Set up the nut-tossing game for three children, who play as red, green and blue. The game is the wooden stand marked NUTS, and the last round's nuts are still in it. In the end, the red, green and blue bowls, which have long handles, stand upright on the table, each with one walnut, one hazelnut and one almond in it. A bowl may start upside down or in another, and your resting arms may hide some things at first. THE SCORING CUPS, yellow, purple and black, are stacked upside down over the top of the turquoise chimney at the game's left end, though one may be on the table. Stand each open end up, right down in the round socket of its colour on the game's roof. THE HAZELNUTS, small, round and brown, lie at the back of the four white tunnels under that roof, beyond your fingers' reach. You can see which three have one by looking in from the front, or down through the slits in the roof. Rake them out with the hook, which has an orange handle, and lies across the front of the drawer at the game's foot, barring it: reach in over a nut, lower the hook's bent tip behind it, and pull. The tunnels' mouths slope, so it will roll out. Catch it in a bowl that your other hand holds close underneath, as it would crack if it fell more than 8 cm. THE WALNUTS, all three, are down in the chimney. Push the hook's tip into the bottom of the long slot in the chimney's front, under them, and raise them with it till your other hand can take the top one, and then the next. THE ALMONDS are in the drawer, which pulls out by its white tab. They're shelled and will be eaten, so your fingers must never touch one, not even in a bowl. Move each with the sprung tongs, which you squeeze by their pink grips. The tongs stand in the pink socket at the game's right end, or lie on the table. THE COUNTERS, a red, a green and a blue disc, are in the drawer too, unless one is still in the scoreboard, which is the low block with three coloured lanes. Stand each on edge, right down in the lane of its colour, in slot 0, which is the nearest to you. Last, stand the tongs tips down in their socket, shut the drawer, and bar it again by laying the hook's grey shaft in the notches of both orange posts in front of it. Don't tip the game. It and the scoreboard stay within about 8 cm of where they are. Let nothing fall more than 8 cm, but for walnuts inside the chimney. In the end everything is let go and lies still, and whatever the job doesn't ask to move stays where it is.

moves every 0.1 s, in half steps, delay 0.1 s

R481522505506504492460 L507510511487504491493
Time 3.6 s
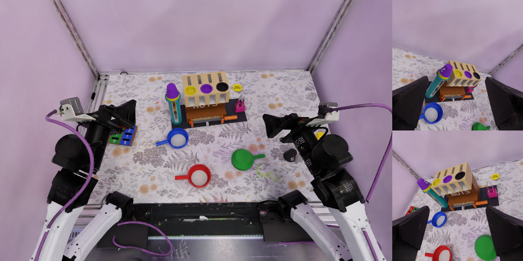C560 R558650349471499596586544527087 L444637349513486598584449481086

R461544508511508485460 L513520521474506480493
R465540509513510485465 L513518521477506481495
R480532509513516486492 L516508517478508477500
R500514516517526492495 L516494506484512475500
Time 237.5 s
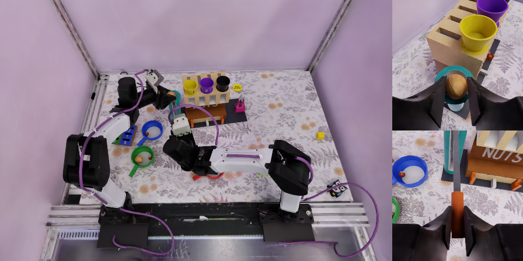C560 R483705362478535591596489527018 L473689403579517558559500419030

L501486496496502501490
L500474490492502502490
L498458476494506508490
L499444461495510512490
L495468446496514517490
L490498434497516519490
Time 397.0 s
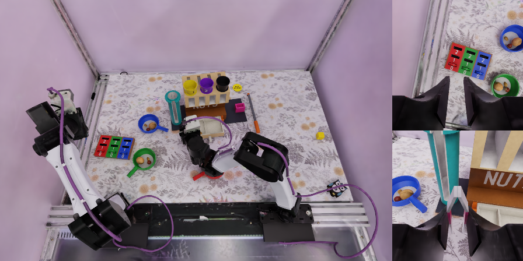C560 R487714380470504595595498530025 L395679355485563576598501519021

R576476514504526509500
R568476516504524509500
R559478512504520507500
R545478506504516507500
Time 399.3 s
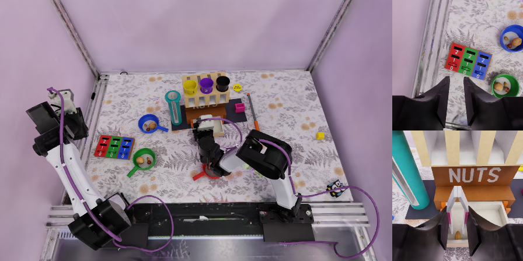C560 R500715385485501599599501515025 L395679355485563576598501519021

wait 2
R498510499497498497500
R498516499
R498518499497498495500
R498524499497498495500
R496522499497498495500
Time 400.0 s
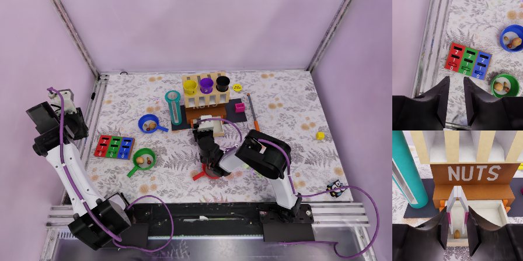C560 R500717385485502599599500515025 L395679355485563576598501519021

R496518499
R494516499497498497500
R494514501497498497500
R494512501
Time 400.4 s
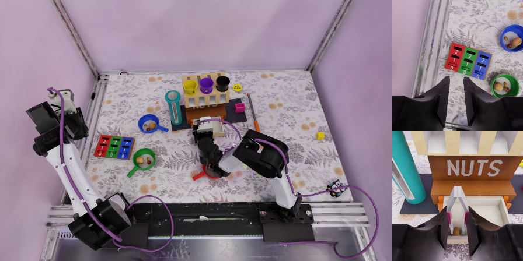C560 R501720385485504599599498515025 L395679355485563576598501519021

R494510501
R494510499
R494506501
R492502502
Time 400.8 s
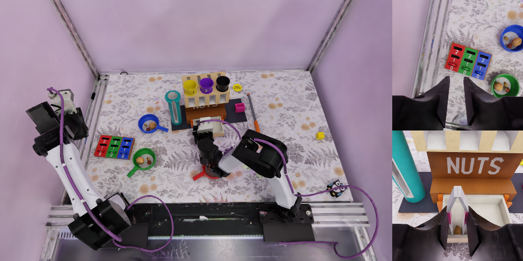C560 R501721385485504599599497515025 L395679355485563576598501519021

R494502501
R492502500
R494500501
R494502501
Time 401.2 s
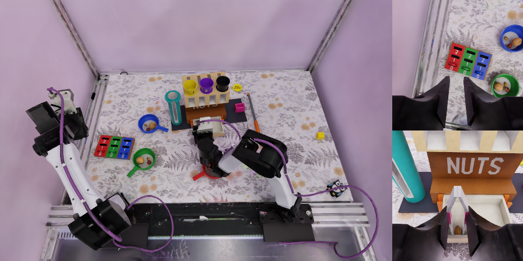C560 R500721385485505599599497515025 L395679355485563576598501519021

R496502501
hold
hold
hold
R500500500500500500487
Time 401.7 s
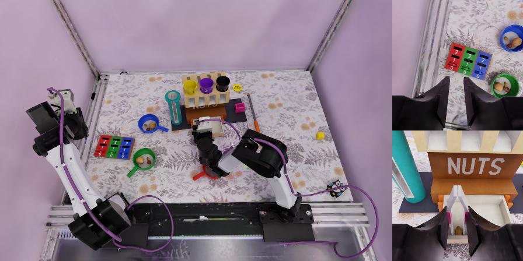C560 R500721385485505599599497515025 L395679355485563576598501519021

R500500498500500500487
R500500500500500500489
R502500500500500500490
R502500500500502500490
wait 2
R500484500497498495490
R500466498494496491490
R497442488496484493490
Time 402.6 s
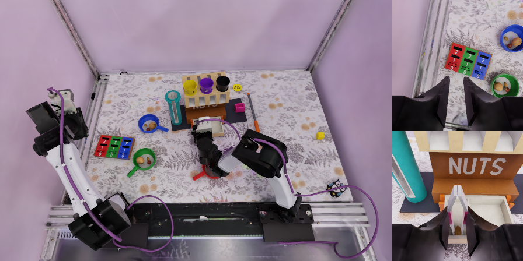C560 R499721386484506599599496516023 L395679355485563576598501519021

R496418476499474496490
R505412462503460503490
R518428448502452501490
R528456438500444498490
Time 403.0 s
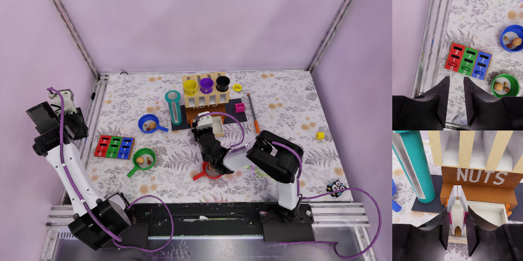C560 R499710381470507595595497530023 L395679355485563576598501519021

R529472433499442494490
R525478426501438494490
R522480421501436496490
R523484416503434497490
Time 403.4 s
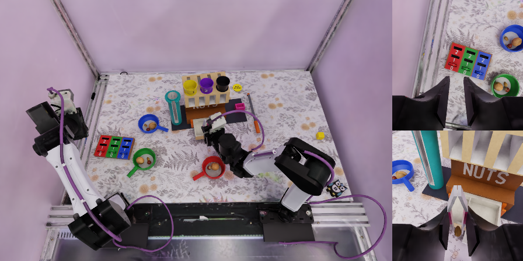C560 R506708372448511585585498553023 L395679355485563576598501519021

R522488414503434497490
R523494410503434497490
R523496408503432497490
R522500406505432497490
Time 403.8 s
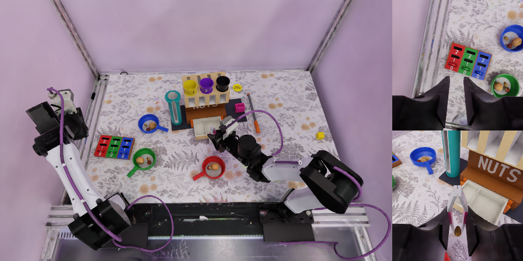C560 R511706361427512568568500573023 L395679355485563576598501519021

R522506406506430499490
R521512402506430499490
R521516402506430499490
R513510419508444500490
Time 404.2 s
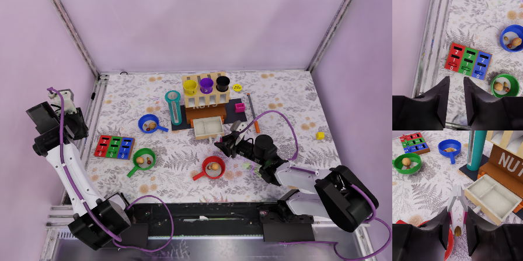C560 R517707351412512546547502588023 L395679355485563576598501519021

R509510426508448500490
R508514432508452500490
R514516439508456500490
R516518447508464500490
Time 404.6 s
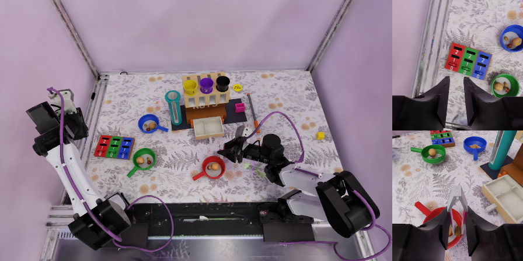C560 R519708344404510528528502596023 L395679355485563576598501519021

R513520453508468500490
R511520460506472499490
R512520466506476501490
R511516470508478500490
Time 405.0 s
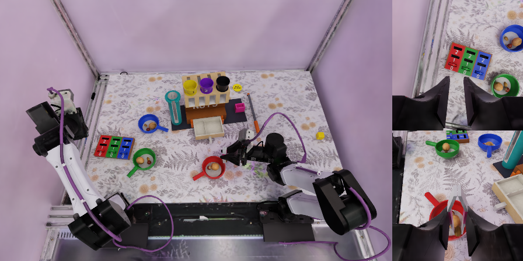C560 R521710340402511517517503598023 L395679355485563576598501519021

R514518472508480500490
R512514472508482500490
R508512475508486500490
R505510478506488501490
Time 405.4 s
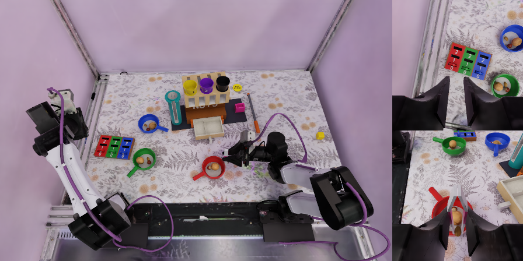C560 R522712339401511511512502599023 L395679355485563576598501519021

R503510481504492501490
R504510483504494499490
R504508484506496501490
R503504489506496501490
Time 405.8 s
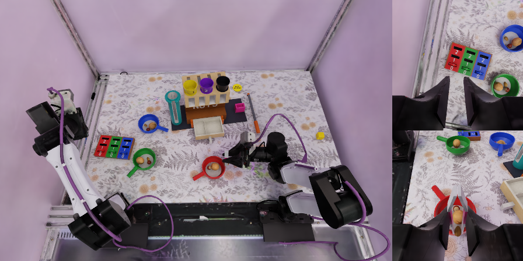C560 R523713337401511508509502600023 L395679355485563576598501519021

R502500493
R502494500
R500494500
R500494500
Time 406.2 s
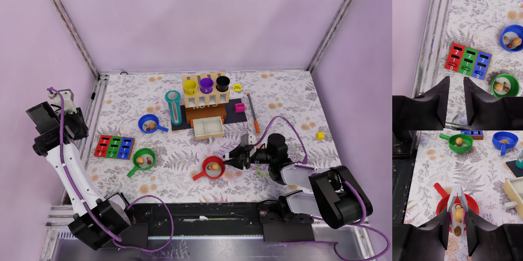C560 R523713336401510507507500600023 L395679355485563576598501519021

hold
hold
hold
hold
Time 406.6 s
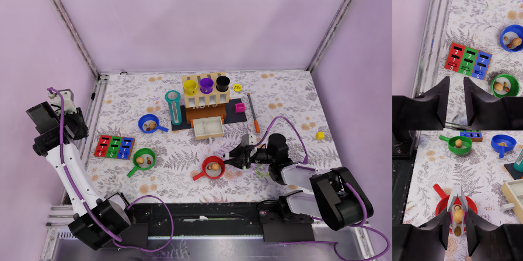C560 R523712336401510507507499600023 L395679355485563576598501519021

R477504499497506497490
R454506499497512495490
R434506491499512494490
R427502489501514496490
R441508494501512498490
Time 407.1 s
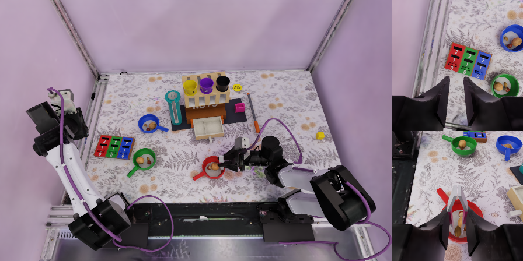C560 R515713332401513506506497600023 L395679355485563576598501519021

R452514499502510501490
R470526505500508502490
R483530506499506502490
R493520504
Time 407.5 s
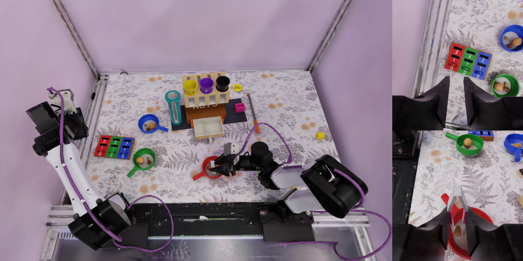C560 R510719330401516506506498600023 L395679355485563576598501519021

R493512506501504506490
R493506506503502505490
R493510506
R495508503
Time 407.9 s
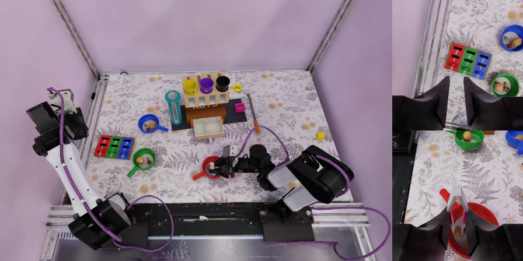C560 R510722330401515507507498600023 L395679355485563576598501519021

R495506503499502502490
R496508501
R496510501496502501490
R498512500
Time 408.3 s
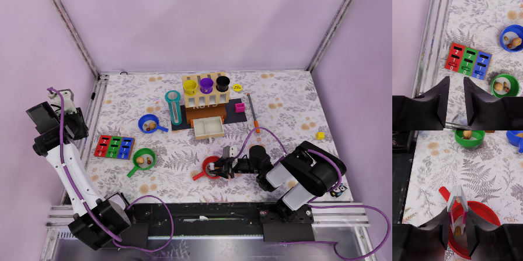C560 R510725330401515507507498600023 L395679355485563576598501519021

R496508501
R496500501
R496498501
R496498501
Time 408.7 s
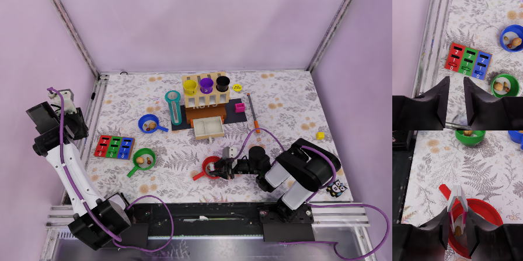C560 R510726330401516507507498600023 L395679355485563576598501519021

R496498501
hold
hold
hold
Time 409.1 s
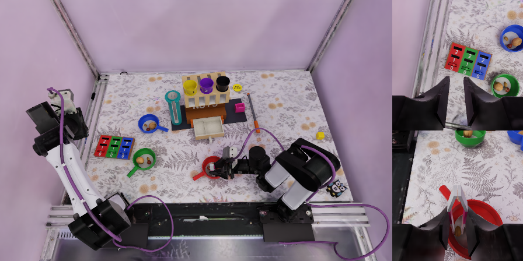C560 R510725330401515507507499600023 L395679355485563576598501519021

hold
hold
hold
hold
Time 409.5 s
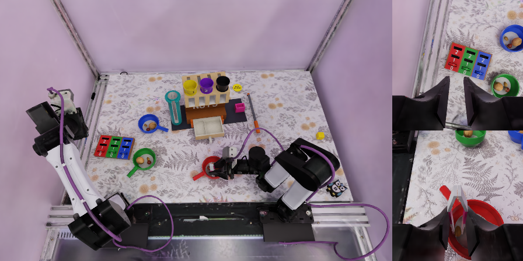C560 R510725330401515507507500600023 L395679355485563576598501519021

R499502502500500498490
R498504507
R498506507
R498508507
R498506507
R498504507
R498504507499502496514
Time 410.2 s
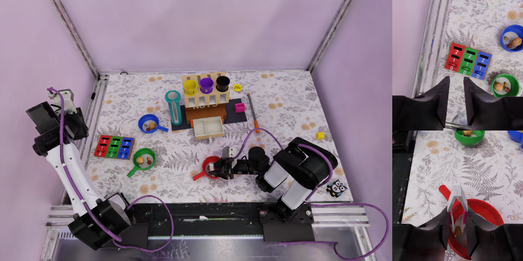C560 R510726330401515508508500600023 L395679355485563576598501519021

R498504507
R497504505
R497500503500500498489
R497494505502500501488
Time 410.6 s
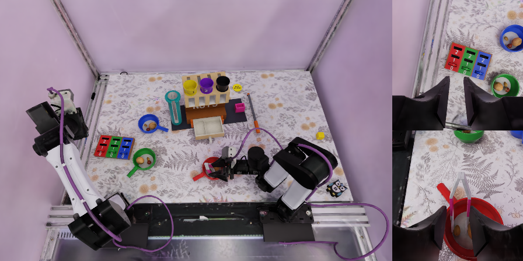C560 R510728331402518508509502600033 L395679355485563576598501519021

R497492505502500501491
R499492502
R499492502
R500496502
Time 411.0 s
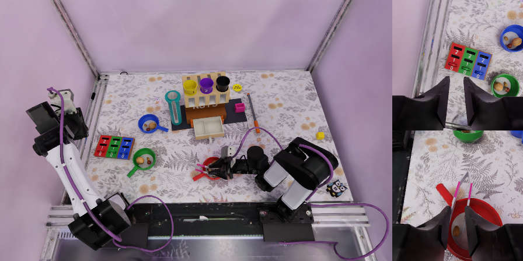C560 R509727331402517508509502600024 L395679355485563576598501519021

hold
hold
hold
hold
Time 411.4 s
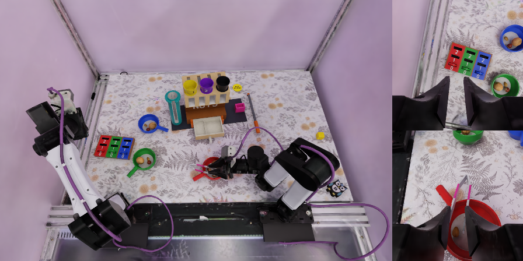C560 R509726331402517508509501600024 L395679355485563576598501519021

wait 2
R503502497495498497500
R504502493492500494500
R504486493492498494500 L527510508504494499516
R502468493495498495500 L551518516508488500516
R503468497 L558522519511486502512
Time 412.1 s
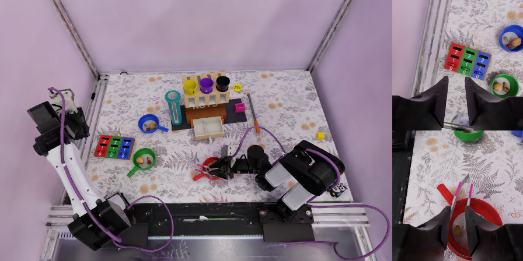C560 R510725331402518508509502600024 L397680356485563576598501518030

R505472495493500496500 L557524515513482501500
R506482492490500492500 L547522515513480501500
R506476490490498492500 L553530516510480500500
R503478495493498496500 L538522513508482500500
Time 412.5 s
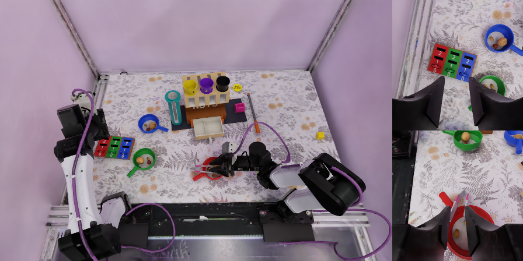C560 R510718331402518508509501600024 L411684358486560579599500517036

R501472498493500498500 L536520514510480500500
R501472498495500497500 L537522516510480500500
R502458500496502499500 L554528518510482500500
R501458504 L545522514510484500500
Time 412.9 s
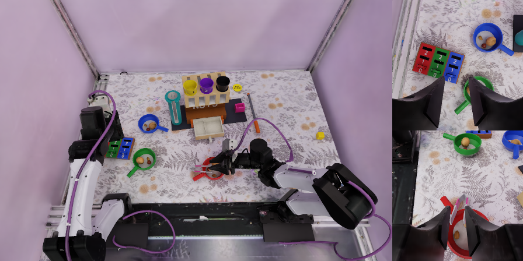C560 R509711331402517508509501600024 L424690359488559580599499516036

R511476512499512502500 L539520515512482499500
R521498520498520500500 L539524517512480499500
R529506528499530502500 L552530520510482500500
R529510524497528503500 L544526518508484498500
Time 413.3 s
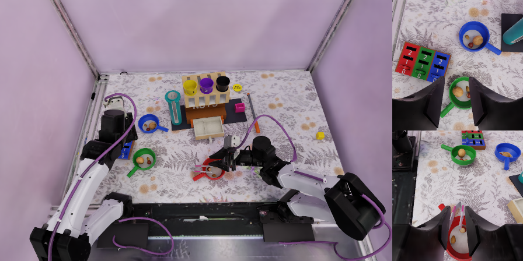C560 R510706333402514513513496599024 L435693361488557581599498515036

R534516529495530503500 L540524519510482498500
R536514537495532505500 L540524519512480499500
R540510546498536507500 L558530519512484499500
R534506537499530506500 L547526515510486500500
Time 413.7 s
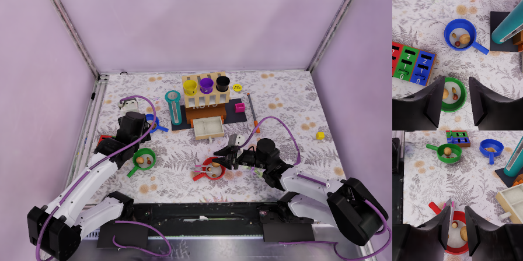C560 R513707337404513524524497597024 L444697362488556582599497516036

R535504541500532508500 L541526517510482500500
R536504547500532508500 L539524517512480499500
R542506555500536508500 L556530519512484499500
R536506545498530507500 L545524516510488500500
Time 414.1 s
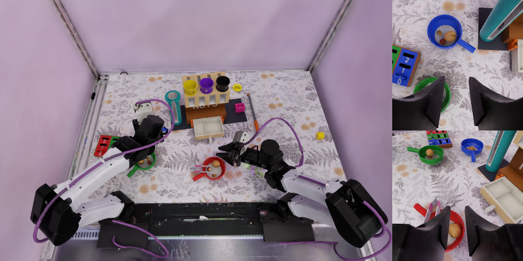C560 R518707345409510540540495592024 L457704364488556582599497516036

R536508547498530507500 L544520518512486499500
R537508551500532508500 L546516520512486499500
R544512561500536508500 L562522520512488499500
R537512551498530509500 L554512518512490497500
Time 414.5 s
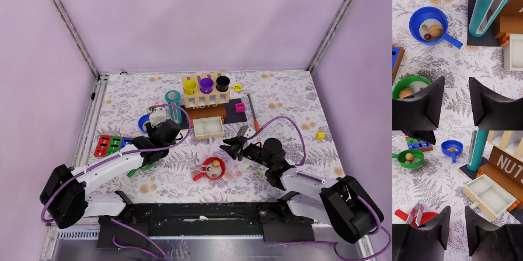C560 R522707354415508552552495585024 L466711364487556582599499516036

R538504555500532510500 L558500525516488496500
R539498560503532512500 L561496528516488496500
R544498572505536511500 L573504529516490498500
R537494559505530511500 L555504522514492499500
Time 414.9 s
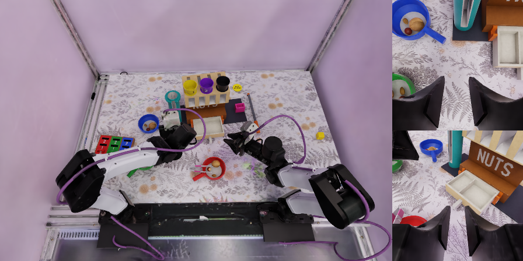C560 R527710362423508564563496577024 L477716366488556582599499516036

R535480566507532513500 L552506520512492499500
R535468576512534516500 L555504524513492501500
R541466591512538516500 L571508528513492501500
R535472574512532514500 L553506522511494503500
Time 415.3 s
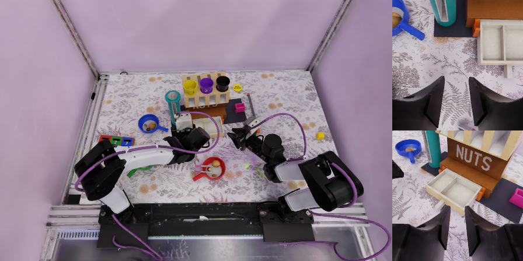C560 R532712372433506574574496567024 L487721367488555583599499515036

R537470575512532514500 L553508516511494503500
R538468579512534514500 L554506520513492503500
R544472594512538516500 L568512527513490503500
R534476572510532514500 L544510520512490505500
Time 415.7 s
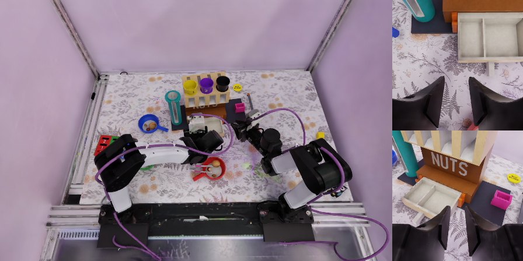C560 R536711384444502583583496556024 L498725368489554583599500513036

R533480568510532514500 L545510516512492505500
R536478570509532512500 L546508518512492505500
R537476586510536514500 L565512521512494505500
R534478572507530513500 L548512519510494506500
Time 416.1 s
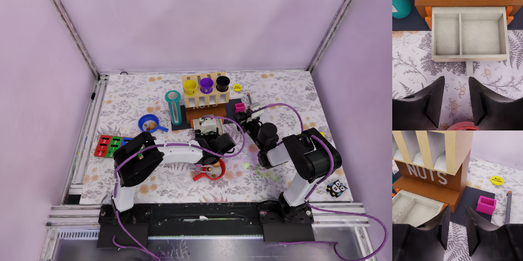C560 R539710395455499589589496545024 L510729370491553584599498512036

R538482573507534513500 L515504513508494508500
R538486573507534513500 L492492508508492508500
R538488579507536513500 L486484510508492508500
R537492567505532513500 L484484510508492508500
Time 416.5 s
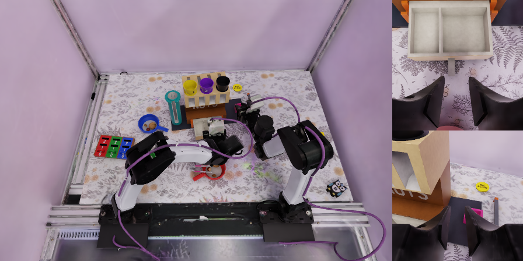C560 R543710406468496595595497532024 L514732369491553584599498511036

R534492555505528511500 L484484510508492508500
R529494544505524511500 L484486510508492508500
R525498541504520509500 L486488510508492506500
R521502534502518510500 L489494507505494505500
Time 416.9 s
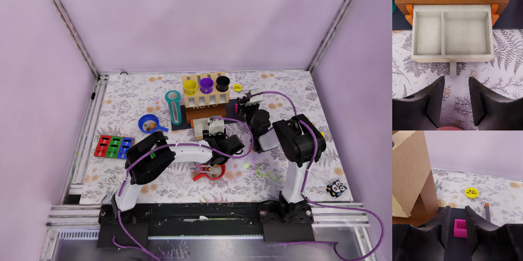C560 R545710414478494597598498522024 L513730370489551586599500513036

R519500528502516510500 L492500502
R517496520502512510500 L496502501
R512500516502508508500 L498502500
R508506515501506506500
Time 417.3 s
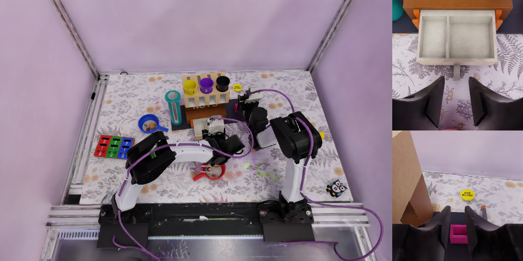C560 R546710417482493598598499518024 L512730371486549586599502515036

R506510517499504506500
R504510517501504506500
R505502513501504506500
R506498509501504506500
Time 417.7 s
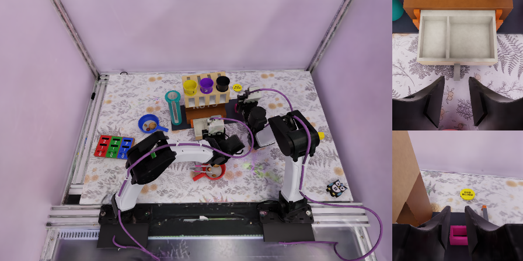C560 R546713419482495598598499517024 L512730371486549586599502515036

R507494504502504508500
R507494504504504507500
R507494504504504507500
R507494504504504507500
R507494504503502505500
R507492504
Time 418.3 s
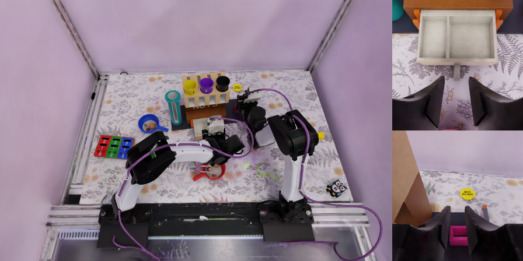C560 R546713419483494598599500517024 L512730371486549586599502515036

R505494503
R500496502
hold
hold
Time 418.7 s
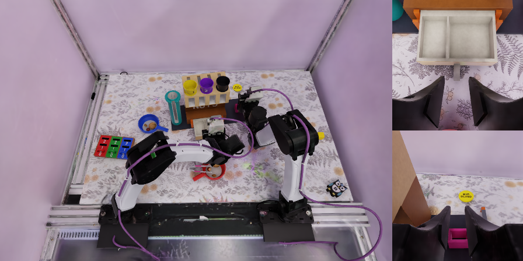C560 R547712420484492598599501516024 L512730371486549586599502515036

hold
L505514519500504498500
L510526539503508495500
L504534557503508497500
L492542562504506501500
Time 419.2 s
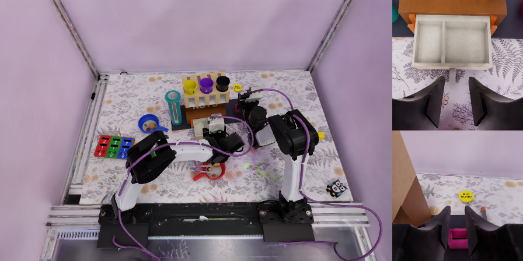C560 R547712420484492598599501516024 L514729374488548587599498514036

L485538557504504507500
L485528555506506507500
L485524555506506509500
L484522560506504507500
